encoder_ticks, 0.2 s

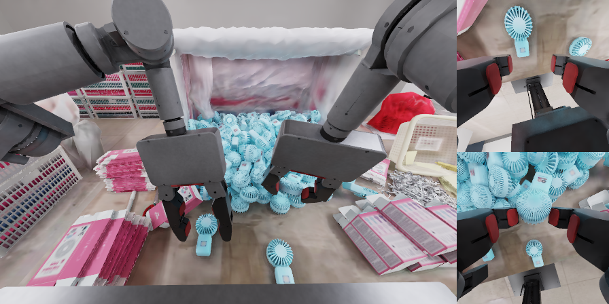R joints 44 80 6 -97 -65 -99 -73, 468 -204 150, 32 -5 -95, -30 -95 -6, 49. L joints -37 98 4 -55 -142 100 -63, 354 60 122, -24 -16 -96, -14 -97 19, 106. Torso joints 325. Base. Head 0 35. Camera 129 -2 556, 82 -1 -58, -1 -100 0
2544,2954,2117,943,1314,919,1217,49,1631,3162,2091,1418,436,3183,1330,106,325,0,0,2048,2048,2446

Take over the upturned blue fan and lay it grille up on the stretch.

2544,2954,2117,943,1314,919,1218,38,1611,3084,1992,1303,458,3127,1313,106,325,0,0,2048,2048,2445
